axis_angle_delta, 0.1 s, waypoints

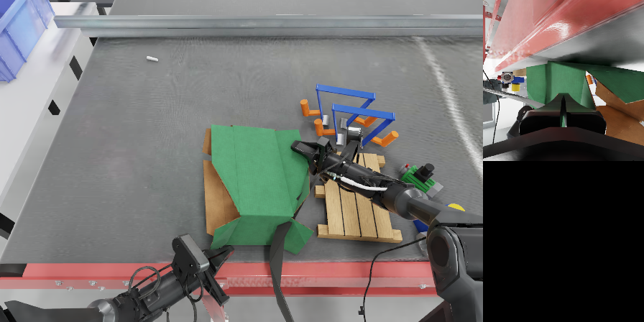R 434 -186 146, 71 68 -16, 0 23 97, 3. L 229 1 70, 52 -80 -30, 84 54 1, 0. Camera 0 -9 746, 57 -5 -82, -10 -99 -1

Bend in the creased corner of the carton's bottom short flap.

right position: 0.6 -1.1 0.1; rotation: -0.23 -0.13 -0.96 2.3; gripper: 0.0
left position: 0.1 0.3 -0.5; rotation: 0.24 0.37 0.90 1.6
